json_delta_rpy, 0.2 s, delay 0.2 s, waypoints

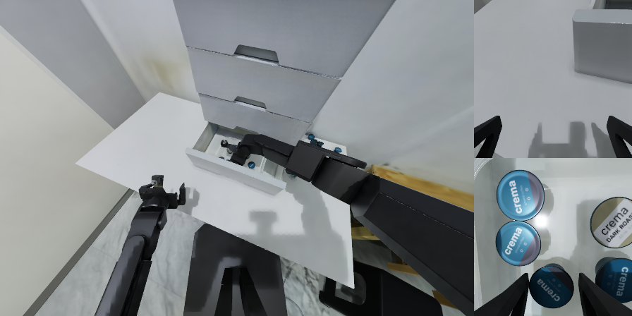R 561 10 54, 10 26 -96, 93 -36 0, 46. L 393 275 141, 84 9 -54, 1 -99 -15, 99. Base. Camera 214 24 655, 51 -3 -86, 0 -100 3

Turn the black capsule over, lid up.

{"right": {"position": {"x": -2.1, "y": -0.6, "z": 1.1}, "rotation": {"roll": -0.8, "pitch": 0.3, "yaw": 0.3}, "grip": 0.47}, "left": {"position": {"x": -0.1, "y": -0.2, "z": -0.6}, "rotation": {"roll": 0.1, "pitch": 0.1, "yaw": -0.1}}}
